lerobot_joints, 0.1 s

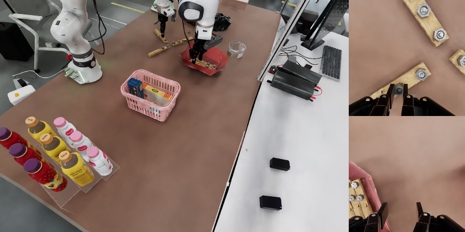R joints 22 25 2 -98 -1 123 47, 598 -248 180, -1 0 -100, -37 -93 1, 50. L joints -63 14 -4 -141 3 154 -92, 193 86 44, 1 1 -100, 38 -93 0, 19. Camera 847 -1137 852, -22 55 -80, 89 45 6
{"right_j1.pos": 21.7, "right_j2.pos": 25.0, "right_j3.pos": 2.5, "right_j4.pos": -98.0, "right_j5.pos": -1.0, "right_j6.pos": 122.7, "right_j7.pos": 47.4, "right_grip.pos": 55, "left_j1.pos": -63.0, "left_j2.pos": 13.8, "left_j3.pos": -4.1, "left_j4.pos": -141.0, "left_j5.pos": 2.9, "left_j6.pos": 154.3, "left_j7.pos": -91.9, "left_grip.pos": 20}

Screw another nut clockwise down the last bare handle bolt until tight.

{"right_j1.pos": 21.7, "right_j2.pos": 25.0, "right_j3.pos": 2.5, "right_j4.pos": -98.0, "right_j5.pos": -1.0, "right_j6.pos": 122.7, "right_j7.pos": 47.4, "right_grip.pos": 56, "left_j1.pos": -56.8, "left_j2.pos": 15.4, "left_j3.pos": -9.9, "left_j4.pos": -140.5, "left_j5.pos": 7.7, "left_j6.pos": 154.2, "left_j7.pos": -55.6, "left_grip.pos": 0}
